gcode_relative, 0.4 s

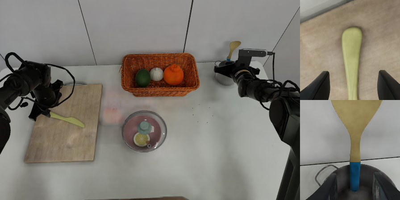R 598 -374 101, 89 -11 -44, -12 -99 -1, 34. L 440 331 69, 7 20 -98, 92 -40 -1, 45. Camera 11 -11 750, 55 -3 -84, -5 -100 0

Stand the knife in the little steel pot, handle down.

T1 G91 G1 X-62.0 Y70.3 Z32.7 A9.0 B-1.3 C4.1 S34.0
T2 G91 G1 X0.6 Y6.2 Z-23.1 A0.0 B0.0 C0.0 S44.8
